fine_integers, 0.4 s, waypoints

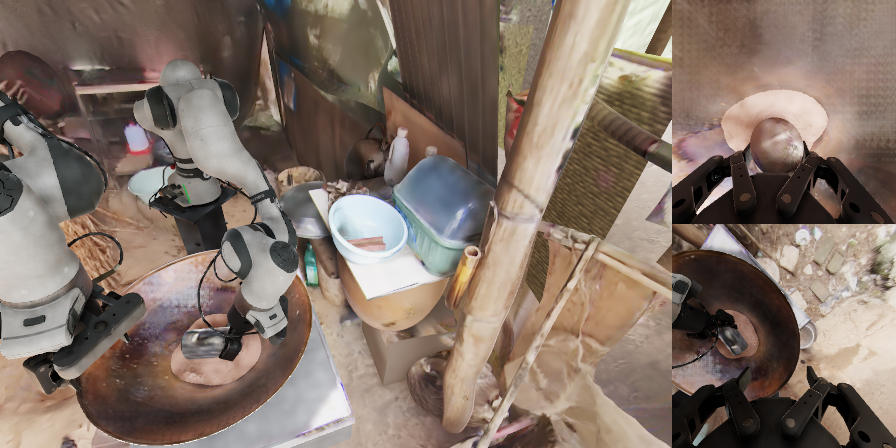R 502 -371 359, -9 0 -100, 6 -100 0, 89. L 504 -146 111, -43 -25 -87, 53 -85 -2, 75. Camera 993 -462 907, -37 68 -63, 88 48 0
50184,-37078,35948,-31349,-959,1411,8920,50423,-14612,11076,28087,8078,-7590,7534

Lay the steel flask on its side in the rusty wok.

50164,-37111,35882,-31392,-1047,1462,8920,50981,-14500,9873,27993,7921,-7485,3469
